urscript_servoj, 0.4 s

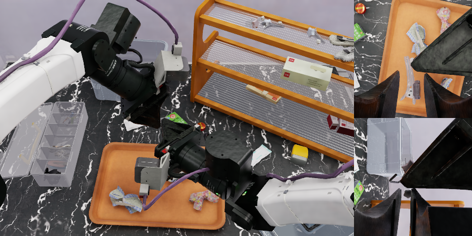R joints 50 91 37 50 1 -78, 327 23 198, 66 75 -8, 20 -7 98, 11. L joints -28 107 102 -59 34 45, 338 40 206, 7 -67 -74, -99 -14 3, 28. Camera -115 -3 734, 65 0 -76, 1 -100 0
servoj([0.8695, 1.5967, 0.6517, 0.8668, 0.0190, -1.3570]) # right
rq_move(224) # right
servoj([-0.4890, 1.8588, 1.7859, -1.0361, 0.6017, 0.7875]) # left
rq_move(178) # left

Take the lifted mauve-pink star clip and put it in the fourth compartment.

servoj([0.8704, 1.6018, 0.6453, 0.8897, 0.0432, -1.3570]) # right
rq_move(239) # right
servoj([-0.4762, 1.8534, 1.7889, -1.0520, 0.5976, 0.7841]) # left
rq_move(201) # left
